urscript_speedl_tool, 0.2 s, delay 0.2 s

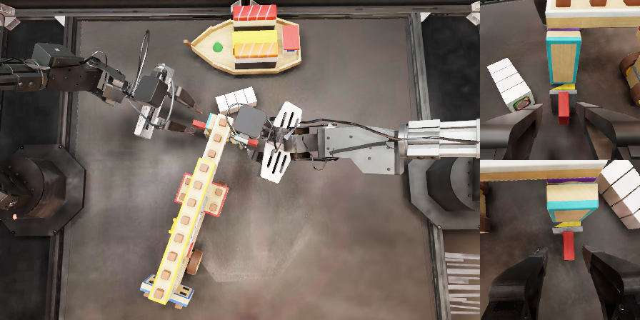R 31 632 119, -49 86 16, 32 0 95, 36. L -100 634 172, 83 49 -27, -32 2 -95, 36. Camera 697, 0 99 13, 100 0 0

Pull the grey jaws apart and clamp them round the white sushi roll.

speedl(in_tool([-0.004, -0.003, 0.005, 0.00, 0.00, 0.00]), a=5) # right
rq_move(100) # right
speedl(in_tool([-0.002, -0.002, 0.003, 0.00, 0.00, 0.00]), a=5) # left
rq_move(97) # left
